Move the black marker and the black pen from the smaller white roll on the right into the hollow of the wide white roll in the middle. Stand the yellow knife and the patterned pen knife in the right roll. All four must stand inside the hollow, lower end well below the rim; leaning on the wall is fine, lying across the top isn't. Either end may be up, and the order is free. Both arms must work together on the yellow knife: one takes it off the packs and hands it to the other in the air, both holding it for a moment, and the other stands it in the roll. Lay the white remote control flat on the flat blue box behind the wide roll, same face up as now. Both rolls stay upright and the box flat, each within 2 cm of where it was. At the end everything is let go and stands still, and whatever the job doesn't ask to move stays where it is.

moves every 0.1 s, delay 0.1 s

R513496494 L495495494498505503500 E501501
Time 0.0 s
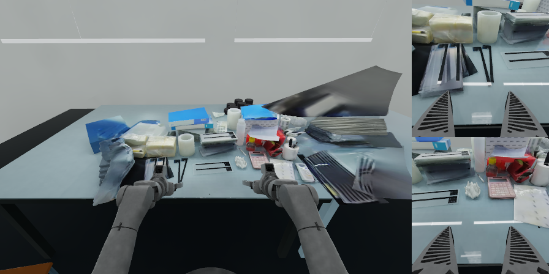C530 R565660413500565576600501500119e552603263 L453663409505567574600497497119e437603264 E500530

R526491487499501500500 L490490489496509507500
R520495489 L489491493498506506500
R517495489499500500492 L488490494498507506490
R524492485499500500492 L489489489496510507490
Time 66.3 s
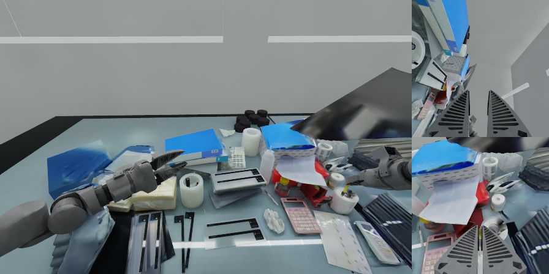C530 R651630380506579562599505484006e631557246 L478591373578497562486402513041e382557250 E500530

R533498515502501504500
R532502516503501503500e498503521
R522509514503501501500e493518517
R505515515503501502500
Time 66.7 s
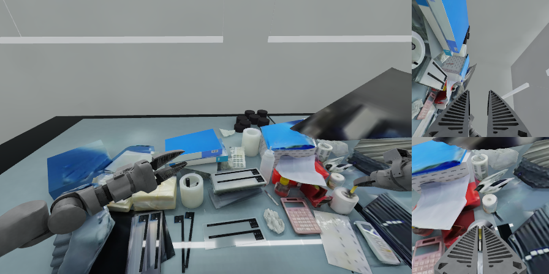C530 R663634384503579562598509483006e631557253 L478591373578497562486402513041e382557250 E500530

R497522508
R498516508
R497516504e490520504
R498509503e491517504
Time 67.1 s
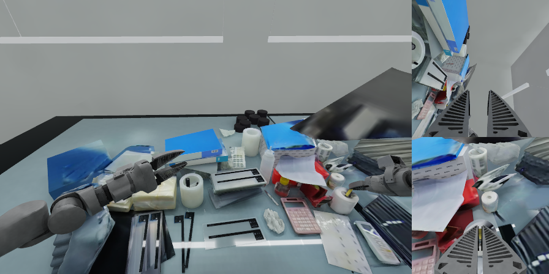C530 R664643386503578563598510483006e628564256 L478591373578497562486402513041e382557250 E500530

R494511501
R497510501
R498510501
R499507502
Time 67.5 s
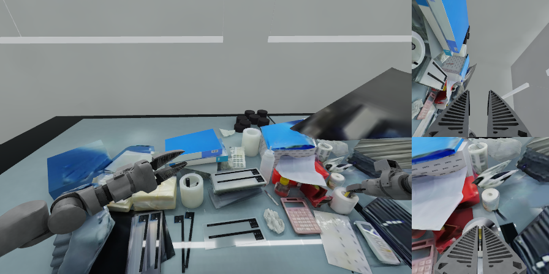C530 R663647386502578563598511483006e626568257 L478591373578497562486402513041e382557250 E500530

R499505501
R499504501
R499506501e495508502
R499506501e494509502
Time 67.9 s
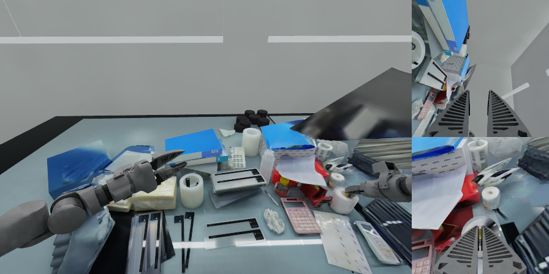C530 R663650387502578563598511483006e625570257 L478591373578497562486402513041e382557250 E500530

R497505500
R499503500
R500501500500500501514
R499501500500500501509
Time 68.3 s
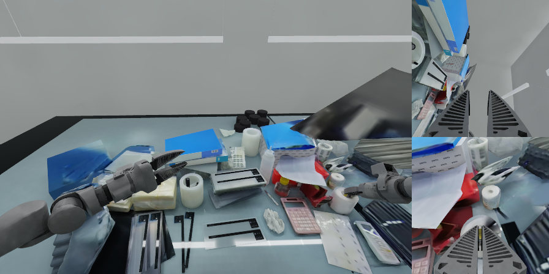C530 R662651387502578563598511483008e623572258 L478591373578497562486402513041e382557250 E500530

hold
hold
hold
hold
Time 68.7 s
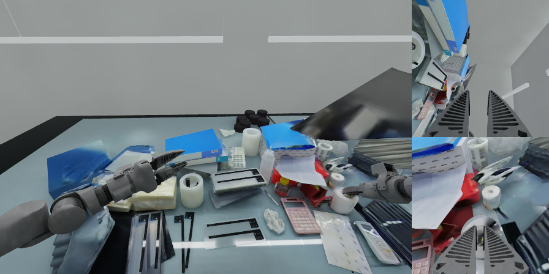C530 R662651387502577563598512483015e624571258 L478591373578497562486402513041e382557250 E500530

hold
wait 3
R501480496
R501461491
R499474478
